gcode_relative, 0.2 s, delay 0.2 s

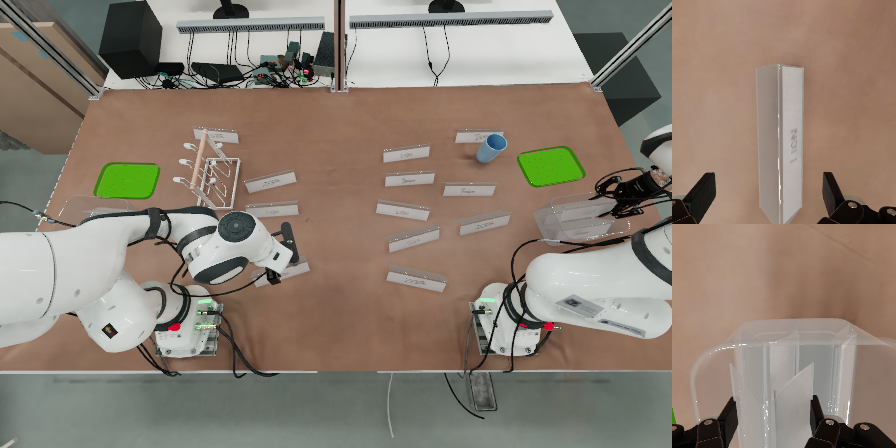R 321 -897 85, -5 18 -98, -99 -14 3, 61. L 125 227 104, 0 1 -100, -96 -29 0, 89. Camera -53 22 936, 35 1 -94, -1 -100 -1

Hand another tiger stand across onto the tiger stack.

T1 G91 G1 X-0.7 Y0.5 Z0.1 A0.0 B0.0 C0.0 S21.6
